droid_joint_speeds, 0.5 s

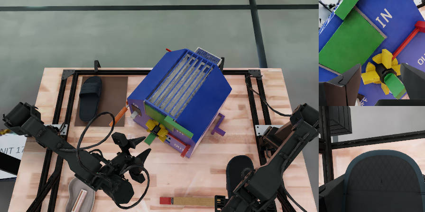R joints 48 97 81 -64 -19 -34, -289 -267 156, -35 -13 -93, 9 98 -17, 69. L joints -33 98 78 -37 -69 -9, -76 53 251, 67 -67 -31, -64 -33 -69, 44. Camera -299 -2 1020, 43 1 -90, 1 -100 -1

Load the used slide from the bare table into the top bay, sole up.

[-0.17, 0.11, 0.18, 0.11, 0.18, 0.39, 0.31, 0.00, 0.00, 0.00, 0.00, 0.00, 0.00, 0.44]
